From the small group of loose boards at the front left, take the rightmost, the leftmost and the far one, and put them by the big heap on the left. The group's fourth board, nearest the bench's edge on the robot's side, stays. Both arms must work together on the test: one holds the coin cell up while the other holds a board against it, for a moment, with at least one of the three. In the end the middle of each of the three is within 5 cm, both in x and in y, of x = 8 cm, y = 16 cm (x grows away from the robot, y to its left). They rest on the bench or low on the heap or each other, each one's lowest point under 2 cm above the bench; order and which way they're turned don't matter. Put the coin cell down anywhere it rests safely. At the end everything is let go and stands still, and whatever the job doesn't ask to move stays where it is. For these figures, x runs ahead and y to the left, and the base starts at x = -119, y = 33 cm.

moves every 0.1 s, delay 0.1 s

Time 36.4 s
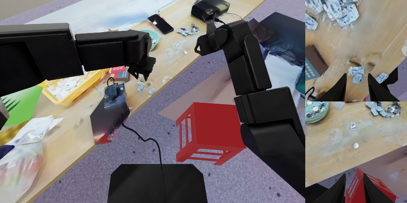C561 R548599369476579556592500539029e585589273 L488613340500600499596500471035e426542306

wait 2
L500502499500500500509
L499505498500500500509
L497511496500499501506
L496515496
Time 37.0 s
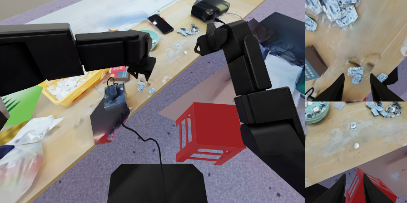C561 R548599369476579556592500539029e585589273 L488614341500600500596500471043e426542306

L497517495e501504499
L497517495e502503500
L498511498
L500507499
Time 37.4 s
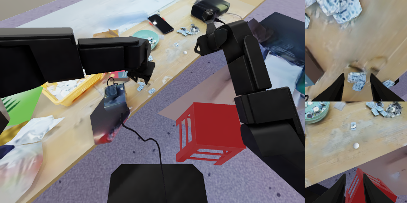C561 R548599369476579556592500539029e585589273 L487618340499600500596501471043e426543306

L500505498
L500505497
L500505497
L500505497
L500505496
L500505496
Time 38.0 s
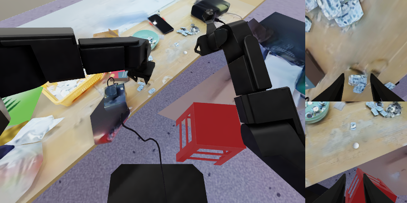C561 R548599369476579556592500539029e585589273 L487619341499600501596501471043e427543306

L500504497
hold
hold
hold
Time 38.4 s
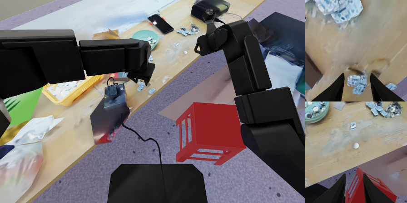C561 R548599369476579556592500539029e585589273 L487620340499600500596501471043e427544306

L500500500500500500476
L500500500500500500476
L500500500500500500487
L499500500500500500494
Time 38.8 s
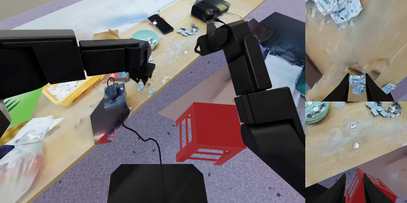C561 R548599369476579556592500539029e585589273 L487620340499600500596501471026e427543306

L499500500500500500494
L499500500500500500494
L500496503501500500504
L500492507502500500500
L498481516501503500500
L497471524500506500500
L494473538502515500500
L493483543502524500500
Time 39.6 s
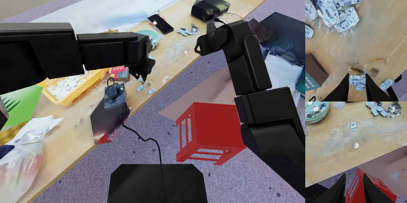C561 R548599369476579556592500539029e585589273 L488615344500600499592499461026e427540307

L488497538501525502500
L487502536502524502500
L489506528502512501500
L491509522503502502500
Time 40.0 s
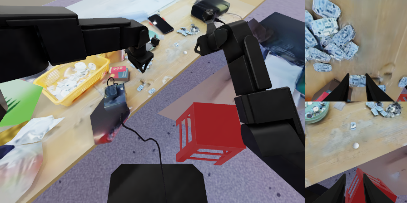C561 R548599369476579556592500539029e585589273 L486616355501600497571497430026e431535310

L495509511e510499503
L499508505
L500504501
L501500503
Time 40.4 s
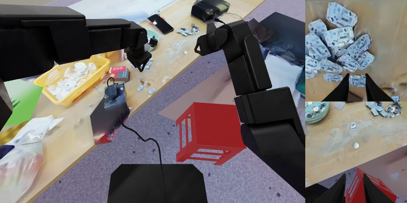C561 R548599369476579556592500539029e585589273 L484619359499600500570500429026e434535310

hold
hold
hold
hold
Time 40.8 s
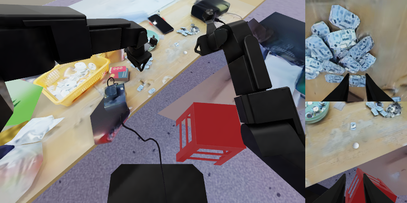C561 R548599369476579556592500539029e585589273 L484619360499600500571501429026e435535311

L501498500500500500514
L500498500500500500509
L500479500500500500505
L500461500
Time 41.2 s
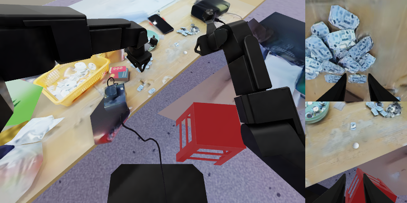C561 R548599369476579556592500539029e585589273 L484619360499600499571501429036e434534310

L504456479501496498500
L500459462502489498500
L502475440499490497500
L509485432499491497500
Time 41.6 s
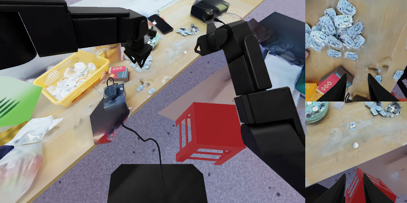C561 R548599369476579556592500539029e585589273 L484606352497600501580503440035e427529309

L509502446499495497500
L506518462498499497500e493511496
L498524482e498511498
L494520493
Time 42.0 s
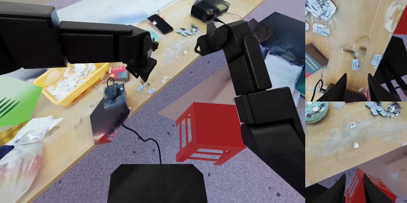C561 R548599369476579556592500539029e585589273 L488608334500600500585500447035e422531307

L496512498
L495508499
L495503502
L495501502
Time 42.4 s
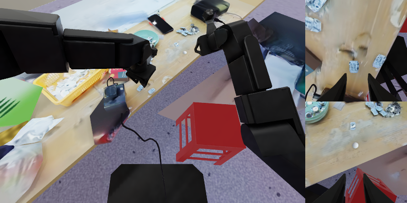C561 R548599369476579556592500539029e585589273 L487612333500600499585500447035e423534307

L496501501
L496501501
L496501501
L496501500
L497501501
L498501500
L498500501
L498500500
L498500501
hold
L498500501
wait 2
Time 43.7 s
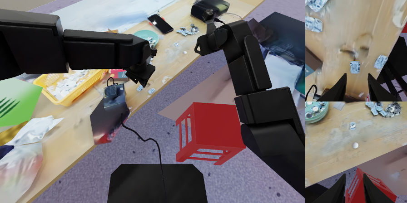C561 R548599369476579556592500539029e585589273 L487613333500600499585500447035e422534307

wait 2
L499502500500501500500
L499504500
L497510500500501500500
L496515500500502500500
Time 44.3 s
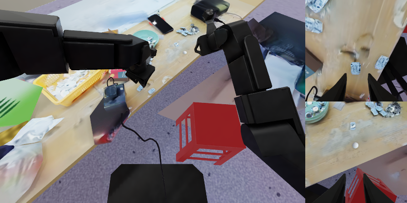C561 R548599369476579556592500539029e585589273 L487614333500600500584500446035e422534307

L496516499
L497513500
L499508501
L501505500
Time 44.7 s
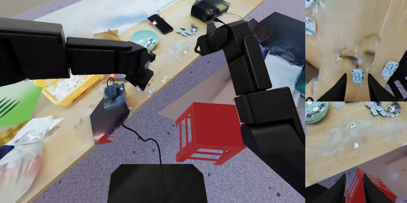C561 R548599369476579556592500539029e585589273 L485619333500600500584500445035e422537306

L502503499
L503502499
L503501499
L503501499
L503501499
L503501499
L503501499
L503501499
L503501499
L503501499
L503501499500501500474
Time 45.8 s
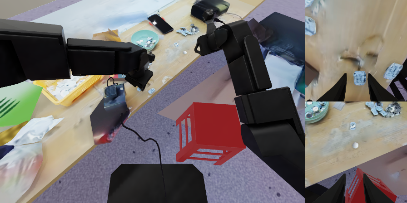C561 R548599369476579556592500539029e585589273 L485620334500600500584500445035e422538306

L503501499500501500474
L504501497499501500486
L504501496499501500494
L504501497499501500494
